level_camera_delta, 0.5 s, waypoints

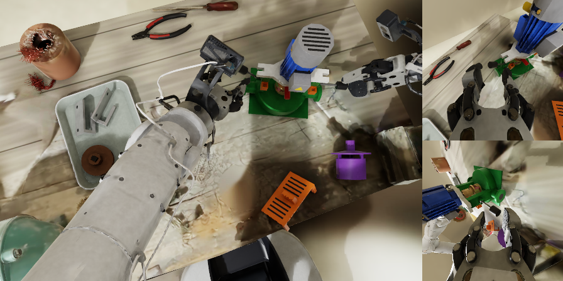R 339 612 272, -73 68 2, 68 73 -5, 39. L 71 562 260, 52 42 74, 82 0 -57, 41. Camera 703, 4 98 21, 100 -4 0

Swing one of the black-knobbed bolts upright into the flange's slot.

R484488498499499500499 L500500500500500500501
